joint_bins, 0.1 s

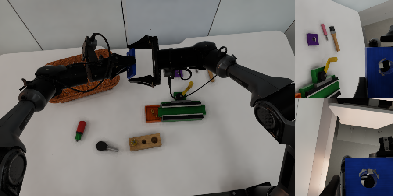R joints 14 127 -88 93 58 49, 429 27 268, 13 96 -24, -98 9 -17, 99. L joints -17 116 -75 -87 54 44, 434 41 266, 30 -89 -34, -18 -40 90, 40. Camera 76 34 846, 38 -6 -92, -14 -99 0

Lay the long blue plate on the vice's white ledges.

128 128 128 128 128 128 253 128 128 128 128 128 128 0
